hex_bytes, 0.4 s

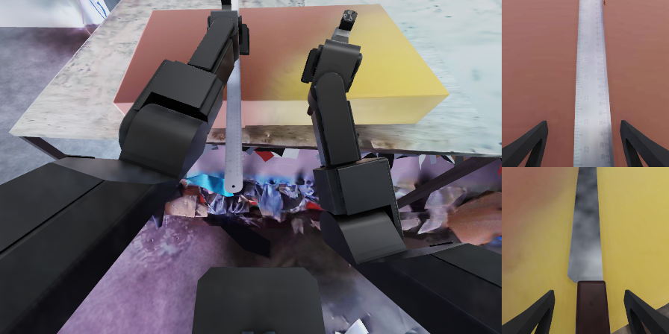R 189 330 461, 24 67 70, 94 3 -35, 64. L -66 350 626, -4 69 72, 100 1 5, 67. Base. Camera 503, -1 86 50, 100 1 0

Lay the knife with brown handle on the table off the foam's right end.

7D78358697C280B7D65B078888084F7B77DA7DA529800800800
